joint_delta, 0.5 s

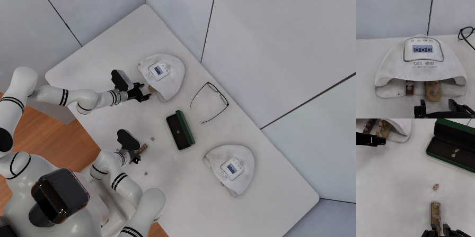R joints 75 124 -153 -79 40 79 96, 249 46 55, 28 4 -96, 14 -99 0, 17. L joints -28 -89 147 78 -2 -34 -84, 452 239 42, 65 -7 -76, -10 -100 1, 48. Camera 316 -148 1335, 13 15 -98, 76 -64 0

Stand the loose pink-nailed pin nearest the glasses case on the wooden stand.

R553444560693656377203511 L500500500500500500500501
